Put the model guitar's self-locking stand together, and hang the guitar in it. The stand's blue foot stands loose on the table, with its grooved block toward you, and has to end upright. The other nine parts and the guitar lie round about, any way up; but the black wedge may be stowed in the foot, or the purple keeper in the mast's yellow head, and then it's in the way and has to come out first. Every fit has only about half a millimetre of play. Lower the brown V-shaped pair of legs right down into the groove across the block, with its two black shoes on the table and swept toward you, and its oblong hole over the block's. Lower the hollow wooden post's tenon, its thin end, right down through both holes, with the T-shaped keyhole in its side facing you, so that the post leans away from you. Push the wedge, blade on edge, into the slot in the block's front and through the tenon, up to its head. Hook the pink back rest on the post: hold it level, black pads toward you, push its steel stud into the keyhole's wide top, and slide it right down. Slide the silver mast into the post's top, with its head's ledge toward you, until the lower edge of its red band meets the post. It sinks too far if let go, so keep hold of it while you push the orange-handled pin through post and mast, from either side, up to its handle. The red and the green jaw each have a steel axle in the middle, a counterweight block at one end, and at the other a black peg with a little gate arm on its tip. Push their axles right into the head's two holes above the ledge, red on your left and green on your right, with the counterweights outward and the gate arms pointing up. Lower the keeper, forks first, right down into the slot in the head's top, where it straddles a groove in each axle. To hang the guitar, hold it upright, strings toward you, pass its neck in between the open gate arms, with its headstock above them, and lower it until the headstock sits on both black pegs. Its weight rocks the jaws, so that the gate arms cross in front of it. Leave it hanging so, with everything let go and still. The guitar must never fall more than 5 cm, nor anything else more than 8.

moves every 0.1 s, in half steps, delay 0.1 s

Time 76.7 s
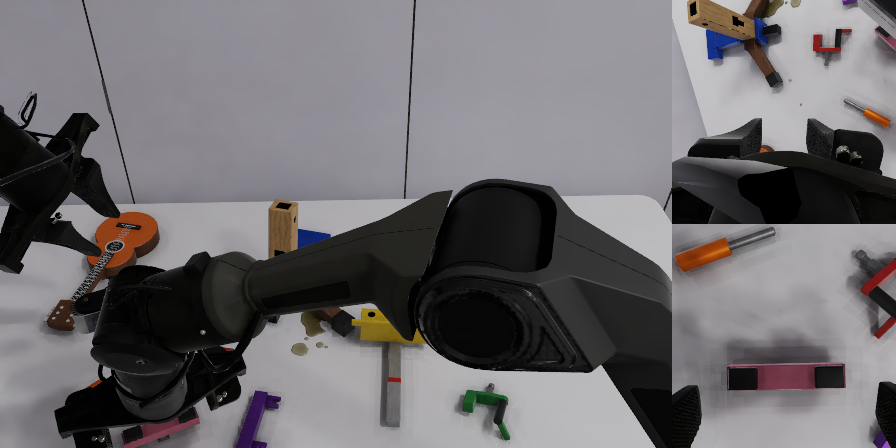C538 R453642357486593533591499541095 L438610392538588528470540413037

R498512504
R498522508
R495526510
R495522512
R495516512
R493512512
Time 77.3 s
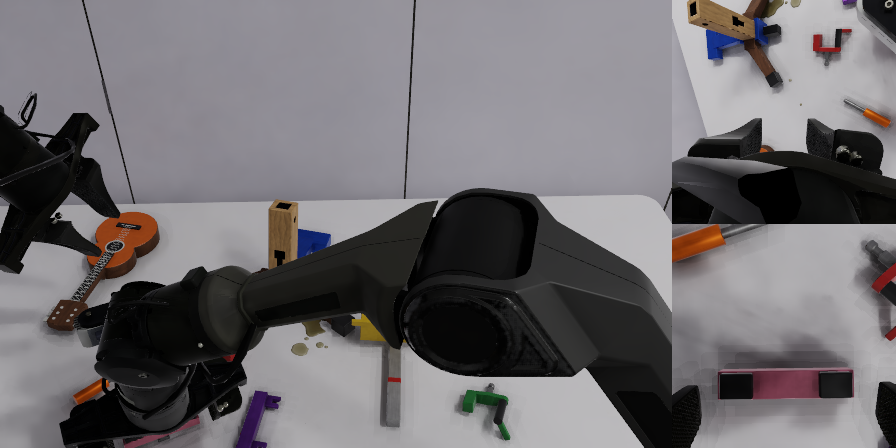C538 R453647358487594532591498541095 L438610392538588528470540413037

R491510512
R491506510
R489502509
R489502509
R491498510
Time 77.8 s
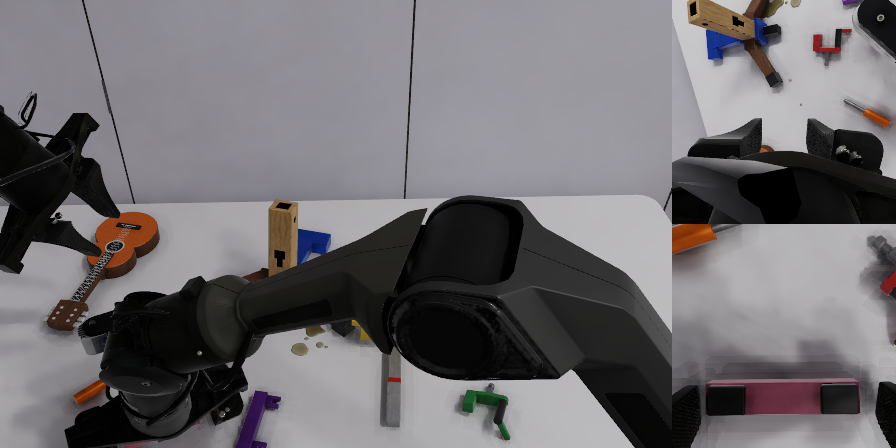C538 R452651359488594532591498542095 L438610392538588528470540413037

R492494508
R494492506
R494492506
R494492506
R494492506
R494492504
R496494504
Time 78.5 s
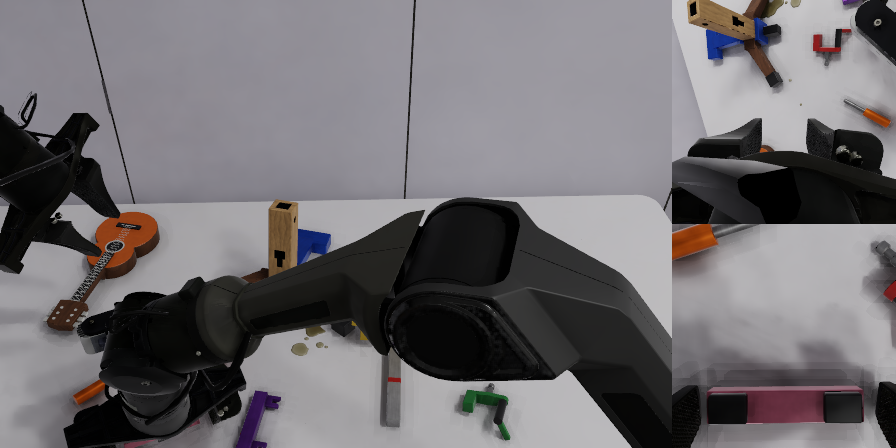C538 R452651360487594532591498542095 L438610392538588528470540413037

R498498502502500502460
R500498500502500500460
R500500500500500500460
R502500498500500500460
R502500498500500500460
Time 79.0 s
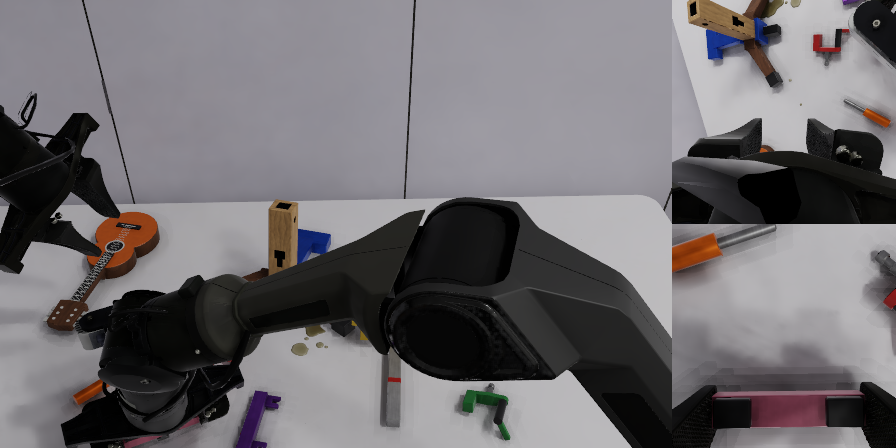C538 R451650360486593533591499541075 L438610392538588528470540413037

R502500498500500500460
hold
hold
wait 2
R500484498
R500468498
